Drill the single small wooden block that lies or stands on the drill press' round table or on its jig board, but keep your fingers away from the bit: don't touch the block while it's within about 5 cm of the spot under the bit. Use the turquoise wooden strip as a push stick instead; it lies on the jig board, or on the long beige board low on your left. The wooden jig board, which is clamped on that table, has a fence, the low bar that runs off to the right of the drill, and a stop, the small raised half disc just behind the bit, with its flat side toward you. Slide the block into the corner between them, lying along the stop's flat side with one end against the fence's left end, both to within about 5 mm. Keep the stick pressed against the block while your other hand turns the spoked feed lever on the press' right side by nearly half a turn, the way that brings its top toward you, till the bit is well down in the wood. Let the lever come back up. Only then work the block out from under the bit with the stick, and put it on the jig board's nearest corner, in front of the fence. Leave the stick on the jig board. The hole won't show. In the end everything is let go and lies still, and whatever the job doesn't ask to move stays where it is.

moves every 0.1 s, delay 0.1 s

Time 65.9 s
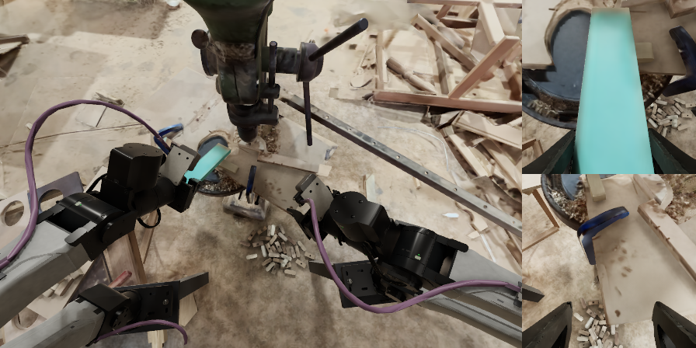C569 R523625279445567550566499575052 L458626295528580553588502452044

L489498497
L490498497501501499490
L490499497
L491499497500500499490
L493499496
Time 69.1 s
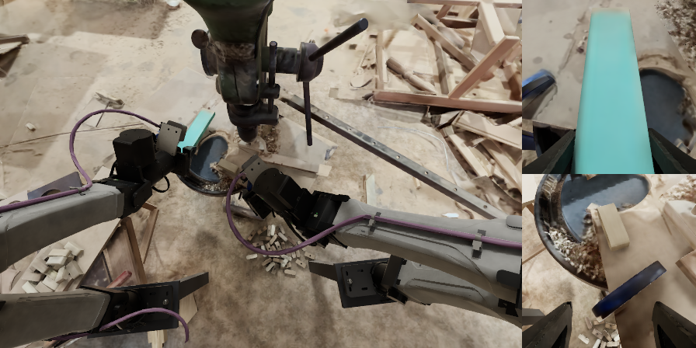C569 R495634294447568551569500572052 L449638325524560576594503467044

R464500536502504503500 L493497554523490493490
R472500528502504503500 L493491546520491494490
R478504524501503502500 L495489536516493495490
R482508519501503501500 L496489528512495496490
R482512519 L496498522508496497490
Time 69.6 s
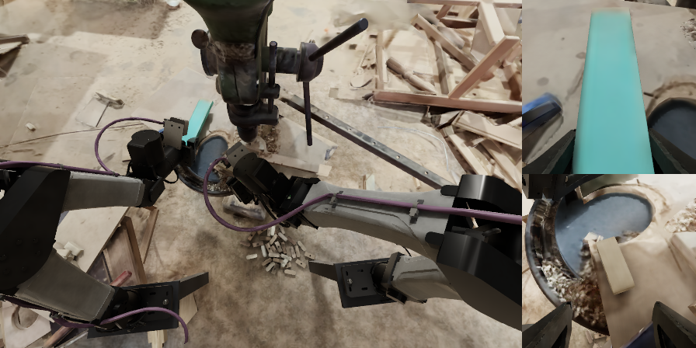C569 R485636304448568552571500570052 L448644337522548585596503473044

R484511517 L496506516504496498490
R486508516501502501500 L497507513502496498490
R487503514 L497503512503496498490
R489499511501502502500 L497500512503496499490
R492498507 L497501511503497499490
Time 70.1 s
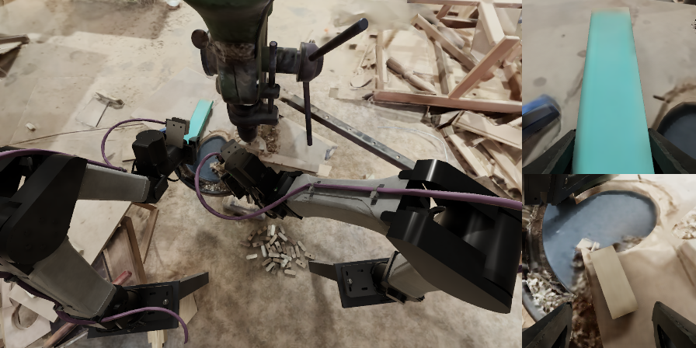C569 R482641308450569552572500569052 L447648339521548585597502474044

R493499506 L497503511502497499490
R494500505 L498505510502497499490
R494500505 L497505509501497499490
R496500504 L498503509502497499490
R498499503 L498500509502497499490
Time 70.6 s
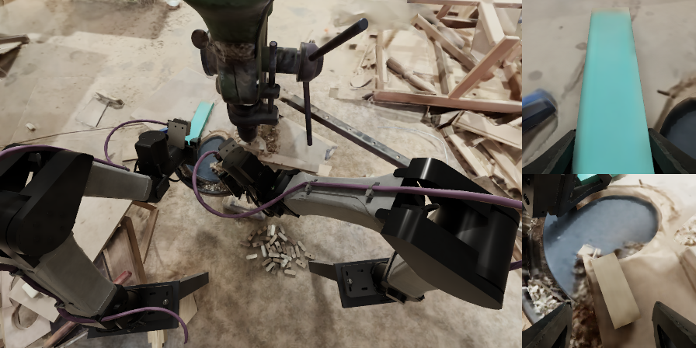C569 R480641309450568553572500569052 L447651339521550584597502474044

R499499502 L497500508502497499490
R499499502 L497500507502497499490
R499499502 L497500507502497499490
L497500507502497499490
L497500506502497499490
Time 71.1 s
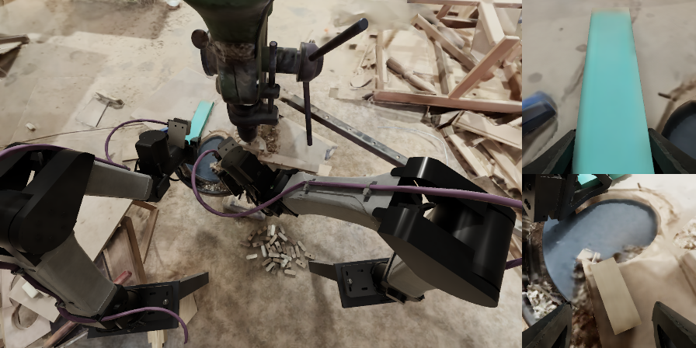C569 R479641309450568553573501568052 L447651340521549584597502475044

L498500504
L498500502
hold
hold
hold
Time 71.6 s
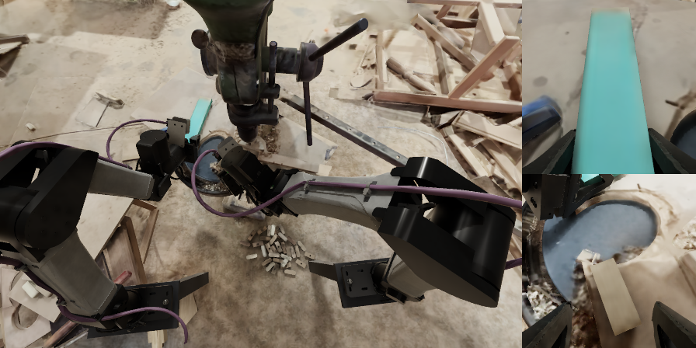C569 R479641309450568554573500568052 L447651341519548586597502477044

hold
R497514504499500498500 L500502500499500501526
R493527508498501496500 L500503500500500501526
R491531511498501496500 L500503500499500501517
R492526511498501497500 L501504498
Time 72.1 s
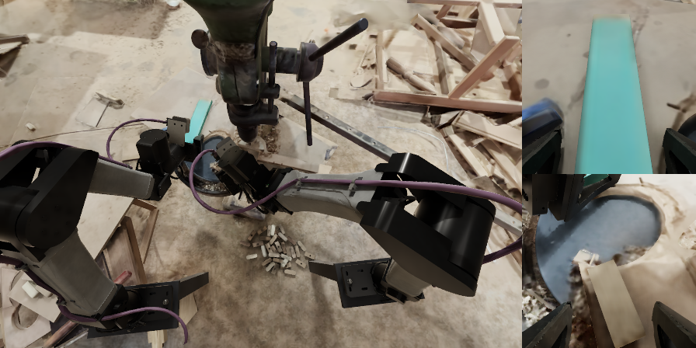C569 R478646311451570553573500568052 L446651342519547586597502478068

R495511507500501499478 L500497494499501500500
R497503504500500500478 L499492489500501500500
R500501500500500500471 L497483482501501500506
R501501499500500500482 L496475477502501500506
R501501499500500500490 L497473480
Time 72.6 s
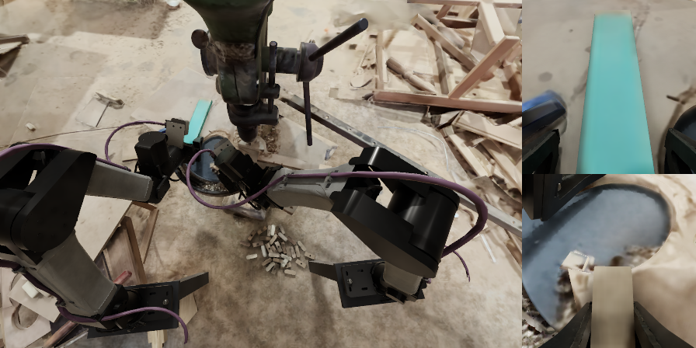C569 R476650314453571553574499567023 L445650339518547586598502478072

R501501499500500500491 L498475484502501500510
R501501499499500499491 L499483484500501500510
R501502499 L498489482499501500505
L498492483
R501502499 L499494484
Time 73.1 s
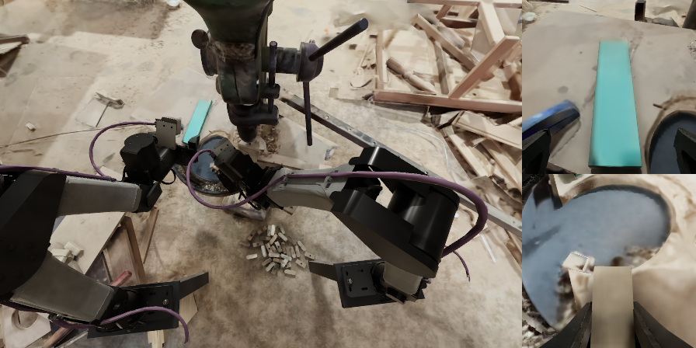C569 R476650314453570553574499567022 L444640335518542589598502479083

L499494486
L500494486
L499495485498501501500
L499496485
L500499487
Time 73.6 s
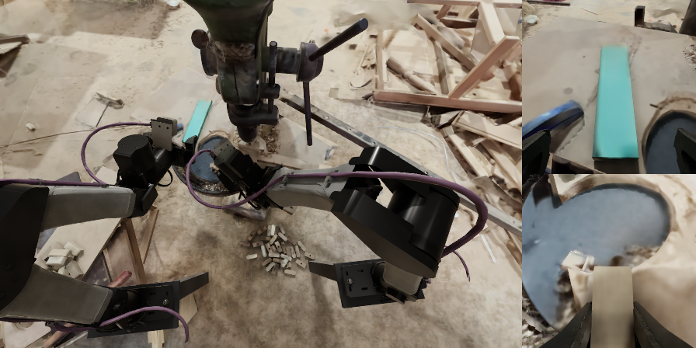C569 R476650314453571553574499567022 L444637333518541589598502479083

L501501490
L501502491
L501503491
L501503491
L501502491
L501502493
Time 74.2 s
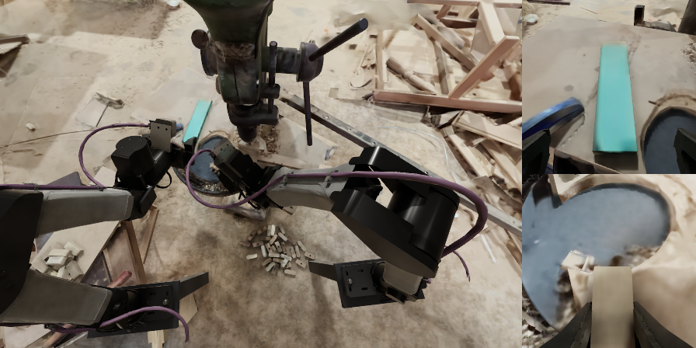C569 R476650314453571553574499567022 L443637331518542589598502479083

L501500496
L501501498
L501501498
hold
hold
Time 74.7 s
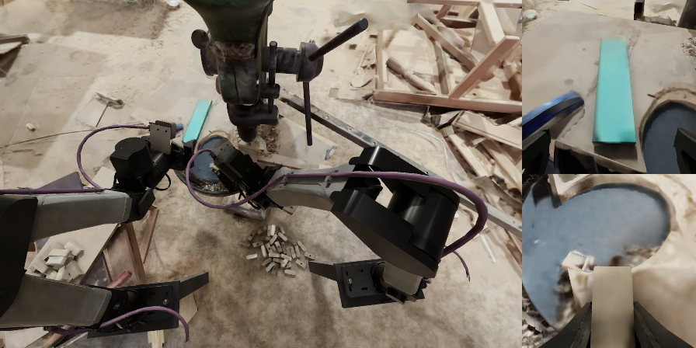C569 R476650314453571553574499567023 L443637330518544588598502479083

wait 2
R507489490501498501490
R514477480502496502490
R526468471503493503490
R533459469504492504490
R533460472505490505490
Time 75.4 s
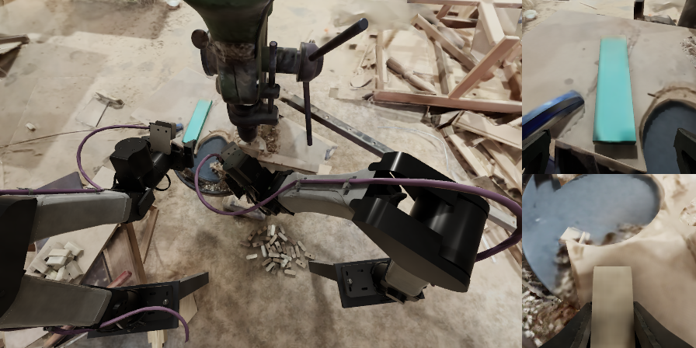C569 R481649310453572552574499568023 L443637330518544588598503479083

R531466476506489506490
R535476476506488504490
R522481486505490504490
R519481487506490505490
R520482486507490507490
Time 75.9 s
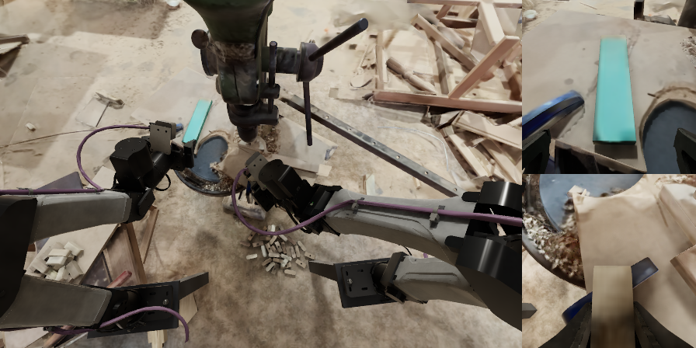C569 R498642299448571548566498575023 L443637330518544588598503479083

R530486481507490506490
R522485486507491506490
R518486487508489507490
R518489485509487508490
R522493482509487507490
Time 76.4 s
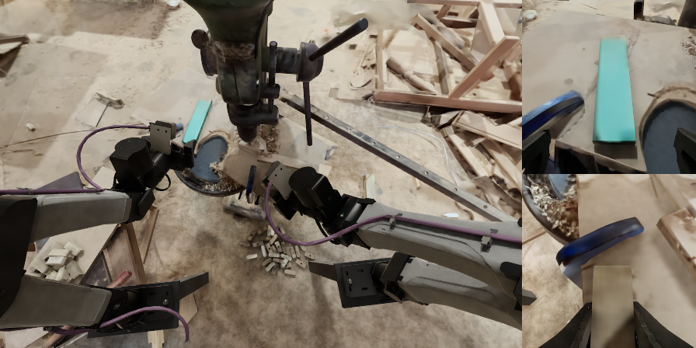C569 R511642292443569545560498580023 L443637330518544588598503479083

R515491485508488507490
R504493492506490506490
R498497497504493504490
R498502498502495502490
R500505497501496501490
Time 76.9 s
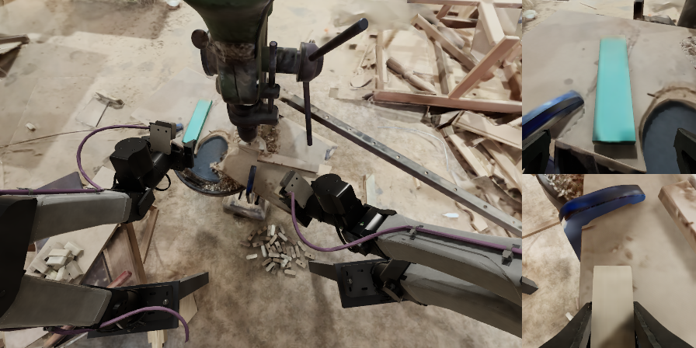C569 R518645288439568541554498584023 L443637330518544588598503479083

R501504497501497501490
R499502498501497501490
R498501499501497501490
R497501500501498501490
R496501501501498501490
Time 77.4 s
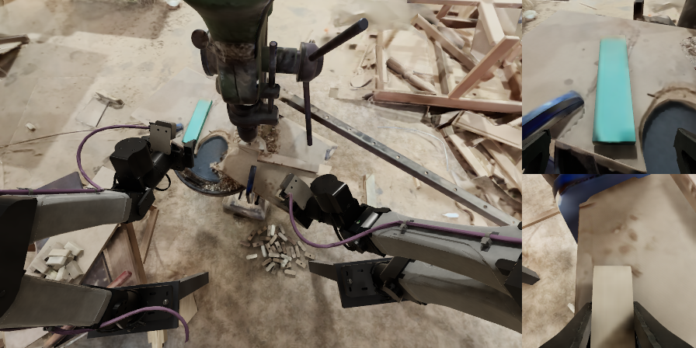C569 R520650287441572538554499584023 L443637330518544588598503479083

R495498502502498501490
R495497502502498502490
R497497500
R498497500
R498497499
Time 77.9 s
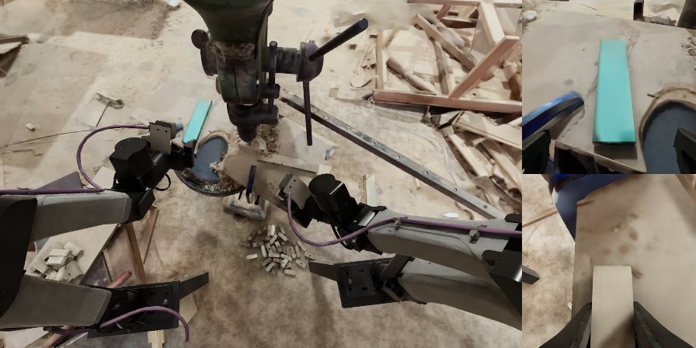C569 R519651288441572538553500584023 L443637330518544588598503479083

R498496499
R498497499
R498497499
R498497499
R499497500
R499497500
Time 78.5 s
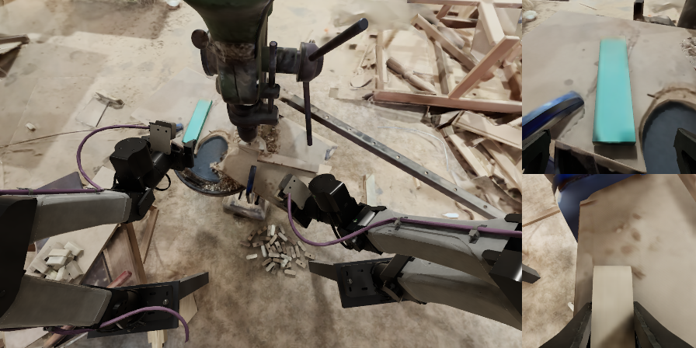C569 R519650287441572537552500585023 L443637330518544588598503479083

R499497500
R500497501
R499497501
R499498501
hold
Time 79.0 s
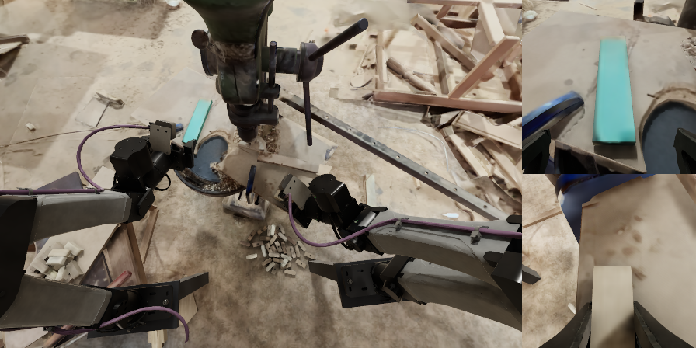C569 R519650287440571537552499585023 L443637330518544588598503479083

hold
hold
hold
R501501500500501499528
R501502500500501499528
R501502501500501499518
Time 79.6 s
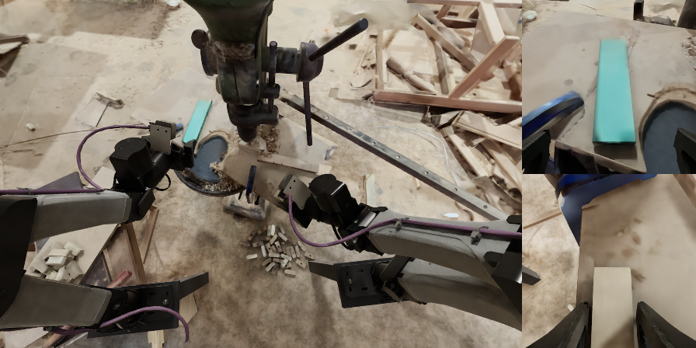C569 R518650287440571537552499585031 L443637330518544588598503479083

R501502501
R504496499502501501500
R507489497504501503500
R512477494507502507507
R513468493510502509507
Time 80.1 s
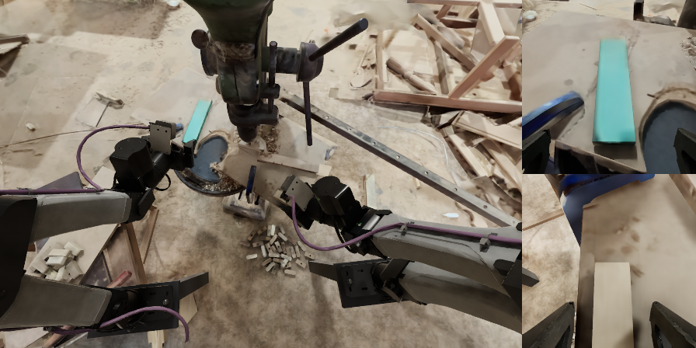C569 R520648286438568539552498585051 L443637330518544588598503479083

R517462491511502511512
R520463488511502510509
R516480490505502505505
R510499491
R506515494494500495500
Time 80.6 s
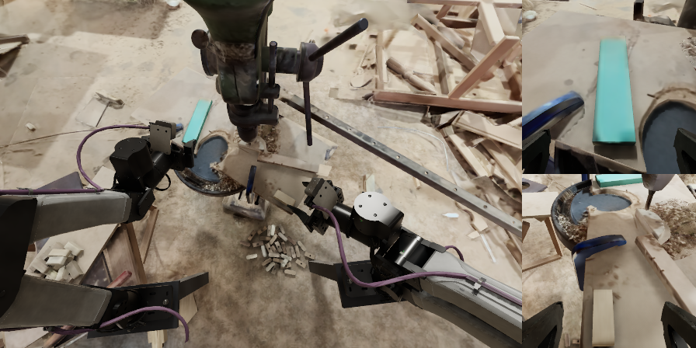C569 R524629284428545553556491583064 L443637330518544588598503479083

R505517495494500495500
R503511497496500497500
R503508498497500497500
R502505499
R501502499
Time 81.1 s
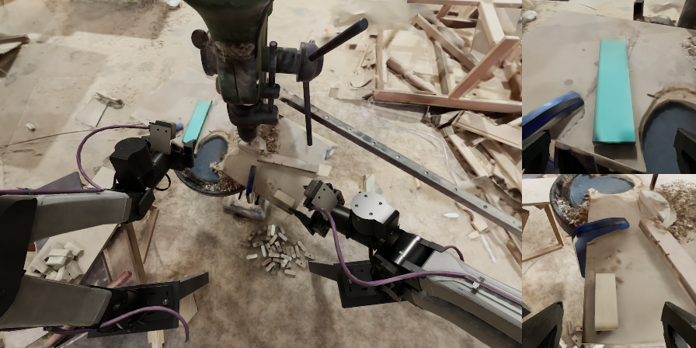C569 R526633283431551551555492583064 L443637330518544588598503479083

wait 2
R499498500
R498498501
R498498501
R498498501
R498496501
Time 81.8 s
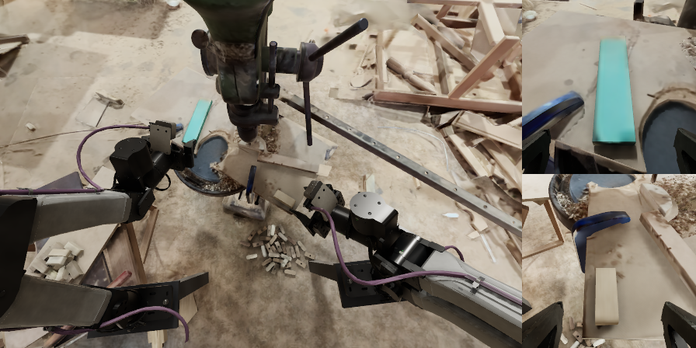C569 R526634283432553550555493583064 L443637330518544588598503479083

R498496501
R499496502
R499496502
R499496502
R498496501
R499497501
R499497501
R499497501
R499498501
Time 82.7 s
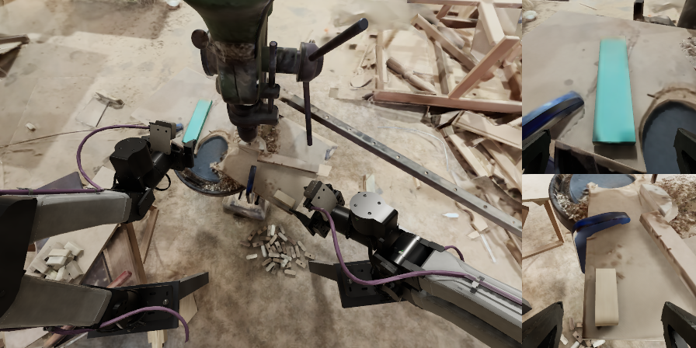C569 R526634283431552550555493583064 L443637330518544588598503479083

hold
hold
hold
hold
hold
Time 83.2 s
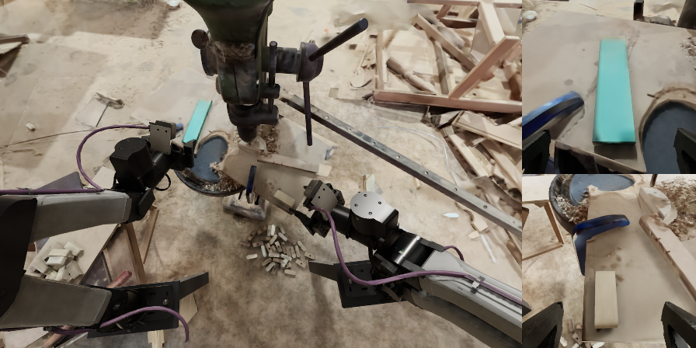C569 R526633283431552551555493583064 L443637330518544588598503479083

done
